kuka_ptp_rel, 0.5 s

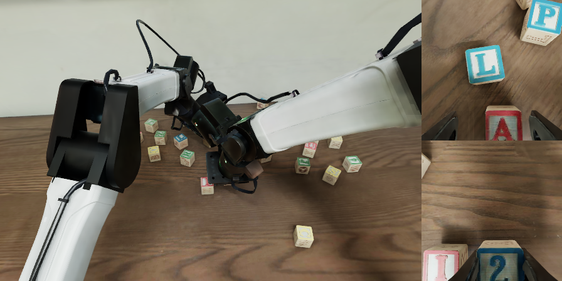R joints 36 114 71 -21 16 32, 394 -22 46, 50 2 -87, 2 -100 -1, 30. L joints -18 150 132 -43 18 30, 568 9 44, 34 -43 -84, -79 -61 -1, 55. Camera -1 43 491, 76 -5 -65, -8 -100 -1

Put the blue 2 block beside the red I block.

R: PTP_REL {A1 -0.02, A2 0.70, A3 -0.23, A4 0.85, A5 -0.08, A6 -0.17}
R: GRIP(14.7)
L: PTP_REL {A1 0.04, A2 -0.31, A3 -2.30, A4 2.31, A5 -0.26, A6 0.01}
L: GRIP(55.6)
